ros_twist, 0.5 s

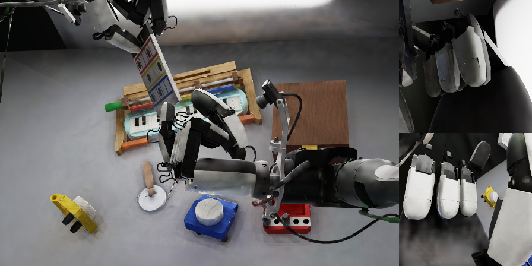R 401 6 238, 73 68 -9, 65 -73 -22, 26, tips 39 100 69, 42 48 75, 22 76 5, 36 77 -8, 48 76 -26. L 494 84 260, -73 -49 -48, 64 -73 -23, 4, tips 37 -82 61, 36 -49 63, 23 -70 6, 37 -68 -8, 51 -65 -21. Camera 6 -211 719, 56 29 -77, 20 -96 -22

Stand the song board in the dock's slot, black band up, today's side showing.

right_twist: {linear: {x: 0.001, y: 0.001, z: 0.000}, angular: {x: 0.00, y: 0.00, z: 0.00}}
right_gripper: {position: 0.033}
right_thumb: {thumb_x: 0.000, thumb_y: 0.000, thumb_z: 0.000}
right_index: {index_x: 0.000, index_y: 0.000, index_z: 0.000}
right_middle: {middle_x: 0.000, middle_y: 0.000, middle_z: 0.000}
right_ring: {ring_x: 0.000, ring_y: 0.000, ring_z: 0.000}
right_little: {little_x: 0.000, little_y: 0.000, little_z: 0.000}
left_twist: {linear: {x: 0.039, y: 0.056, z: 0.019}, angular: {x: 0.26, y: -0.15, z: 0.32}}
left_gripper: {position: 0.000}
left_thumb: {thumb_x: 0.000, thumb_y: 0.000, thumb_z: 0.000}
left_index: {index_x: 0.000, index_y: 0.000, index_z: 0.000}
left_middle: {middle_x: 0.000, middle_y: 0.000, middle_z: 0.000}
left_ring: {ring_x: 0.000, ring_y: 0.000, ring_z: 0.000}
left_little: {little_x: 0.000, little_y: 0.000, little_z: 0.000}
